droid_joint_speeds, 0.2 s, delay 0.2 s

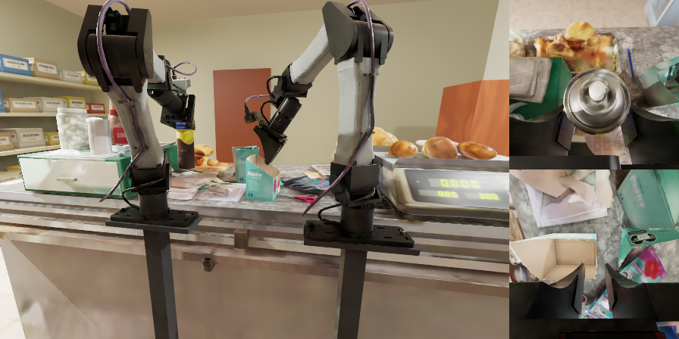R joints 30 93 70 -47 -27 -48, 270 -12 108, 4 55 -83, 99 -11 -2, 31. L joints 21 57 45 -13 19 9, 324 300 210, 91 0 -41, 0 -100 -1, 61. Camera -476 -106 243, 96 18 -22, 18 -98 0

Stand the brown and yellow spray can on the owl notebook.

[0.03, 0.06, -0.16, 0.23, 0.01, 0.03, 0.65, 0.00, 0.01, -0.12, 0.13, 0.00, 0.00, 0.78]
